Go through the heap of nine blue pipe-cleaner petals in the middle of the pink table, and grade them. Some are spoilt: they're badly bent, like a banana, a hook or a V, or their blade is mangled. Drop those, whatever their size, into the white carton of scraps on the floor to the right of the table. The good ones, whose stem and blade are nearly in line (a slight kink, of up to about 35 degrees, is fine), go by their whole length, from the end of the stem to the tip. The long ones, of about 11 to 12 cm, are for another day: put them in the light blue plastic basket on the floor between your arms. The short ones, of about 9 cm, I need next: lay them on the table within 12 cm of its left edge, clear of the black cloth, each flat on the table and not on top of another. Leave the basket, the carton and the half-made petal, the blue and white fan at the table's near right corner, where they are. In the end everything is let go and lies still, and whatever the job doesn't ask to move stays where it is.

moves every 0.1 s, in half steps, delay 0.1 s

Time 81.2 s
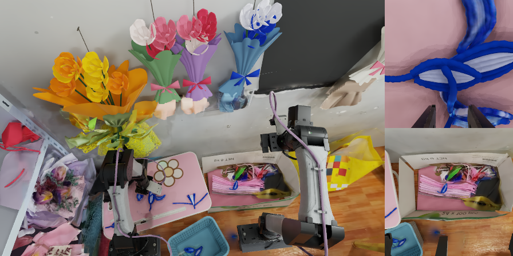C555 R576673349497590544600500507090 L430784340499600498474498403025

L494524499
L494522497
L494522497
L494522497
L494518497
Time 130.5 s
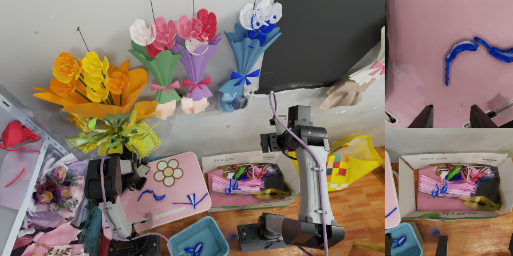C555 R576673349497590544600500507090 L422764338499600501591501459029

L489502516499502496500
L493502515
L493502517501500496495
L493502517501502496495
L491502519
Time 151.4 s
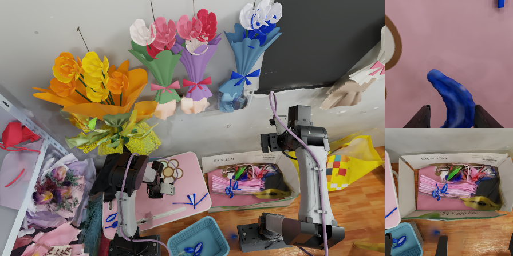C555 R576673349497590544600500507090 L448777334501600502498502400033

L536424494494494501490
L516456493494492501490
L496480487494492501490
L493488491496492501490
L496488501500494500490
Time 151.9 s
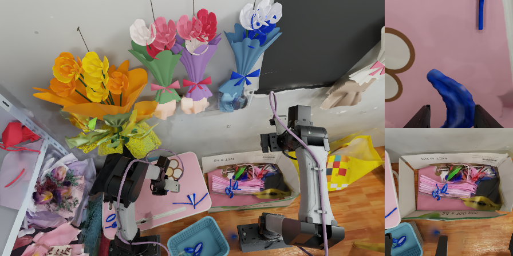C555 R576673349497590544600500507090 L455766333500600500496500400033

L497488506500494500490
L499488508
L500488510
L500490510
L501494508
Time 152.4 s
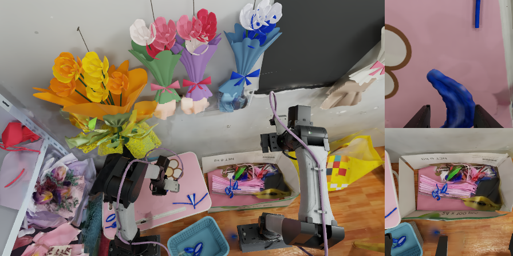C555 R576673349497590544600500507090 L454765333500600498499498400033

hold
hold
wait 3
L505502505502502498490
L519506521504504499490
L541512546509508497490
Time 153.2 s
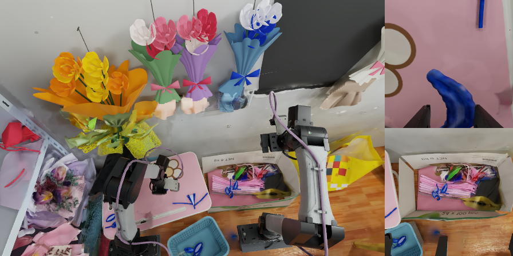C555 R576673349497590544600500507090 L454764334500600500499500400033

L569522573513514496490
L597538584513520494490
L620550590516524493490
L644558596520524491490
L666564594522526488490
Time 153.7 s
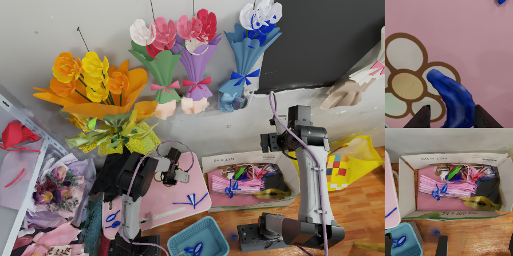C555 R576673349497590544600500507090 L470768350504600508489509401033

L684570585523528486490
L696576566523528484490
L701582547523528482490
L703586523522528479490
L696586504520528479490
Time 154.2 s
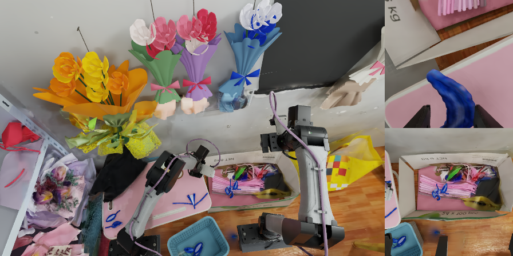C555 R576673349497590544600500507090 L508779366517596522471526408033

L685582487518526479490
L667576474516524478490
L646570464514522480490
L621562460511518482490
L591554465509514485490
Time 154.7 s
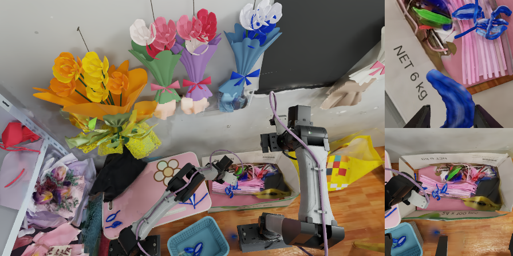C555 R576673349497590544600500507090 L543792363532590528459540418033

L559542474506508487490
L533530485504504490490
L518524491501502492490
L511522496501502494490
L509524495501502494490
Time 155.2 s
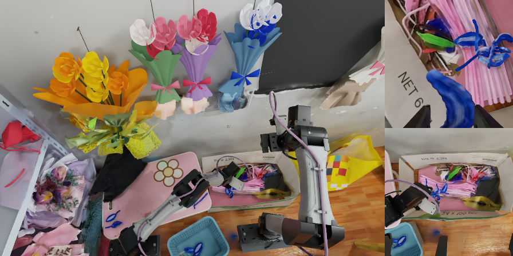C555 R576673349497590544600500507090 L552795359537589529456544422033

L507526495
L507526493
L505524493
L505514495
L506502499
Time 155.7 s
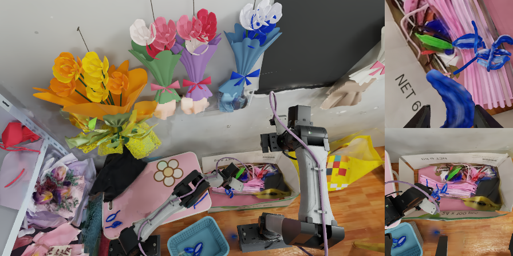C555 R576673349497590544600500507090 L552798359538588529456544422033

L508494501
L506494501
L502496500
hold
hold
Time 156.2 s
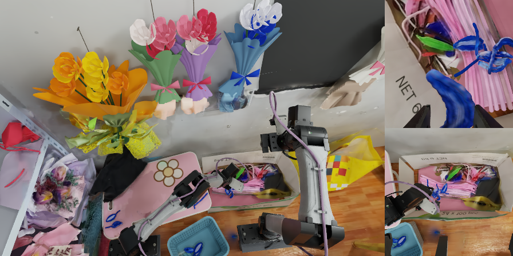C555 R576673349497590544600500507090 L553798359539587529457545422033

L500498500500500500520
L500498500500500500520
L500498500500500500518
hold
hold
hold
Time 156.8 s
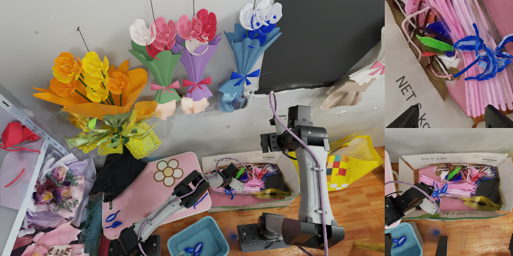C555 R576673349497590544600500507090 L553798359539587529457545422051

L475458481
L452418463
L436378450500500500506
L461334469510500490506
L500356498515500482506
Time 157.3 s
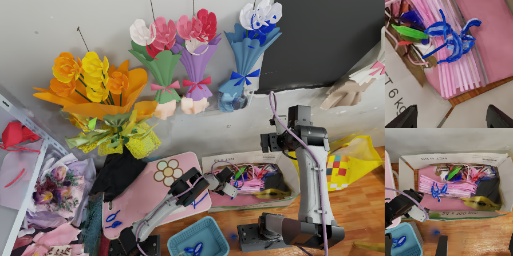C555 R576673349497590544600500507090 L540793349533591524454537420055

L495378495513500486500
L475402481508500491500
L462440473
L482454489
L505468505
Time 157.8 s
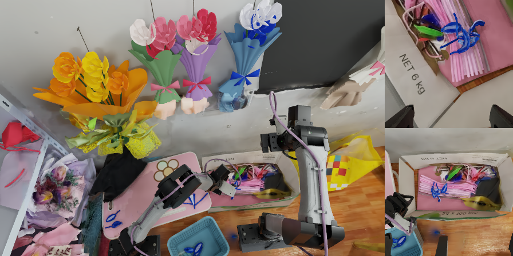C555 R576673349497590544600500507090 L536774346538589527456543421059

L502480502
L500482500
L500482502
L500482502
L504484503
L502490502
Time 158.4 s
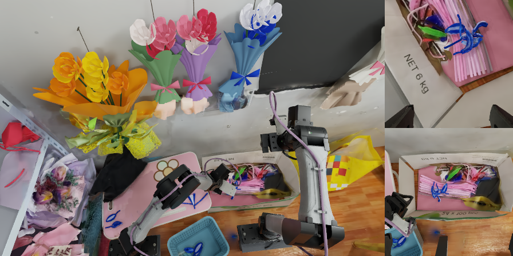C555 R576673349497590544600500507090 L536771346539587529457545422059

hold
L498502500
hold
hold
hold
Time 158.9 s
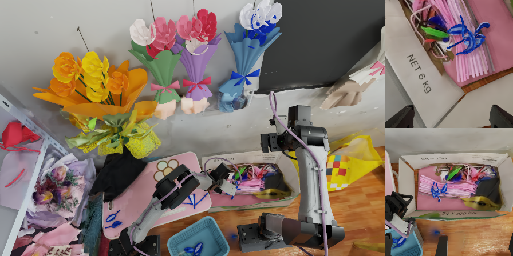C555 R576673349497590544600500507090 L537770346540587529457546422059

hold
hold
hold
hold
hold
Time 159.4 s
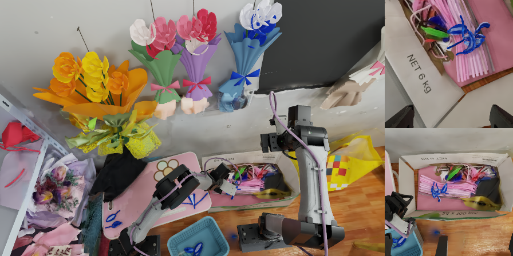C555 R576673349497590544600500507090 L537770346540587529457546422059

hold
hold
hold
hold
hold
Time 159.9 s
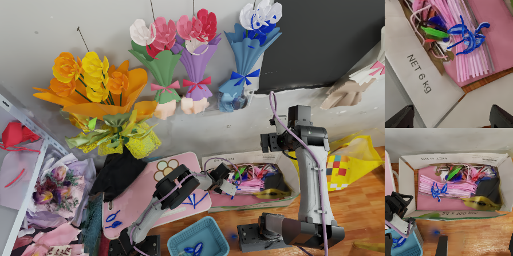C555 R576673349497590544600500507090 L537770346540587529457546422059

done
